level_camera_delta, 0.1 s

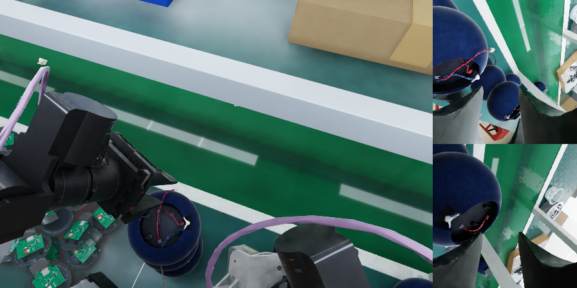R 159 462 80, 4 84 54, 9 -55 83, 41. L -90 441 184, 37 81 45, 57 -58 58, 42. Camera 809, 0 85 52, 100 0 0

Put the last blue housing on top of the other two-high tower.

R507482497509504502501 L495495495500500499501
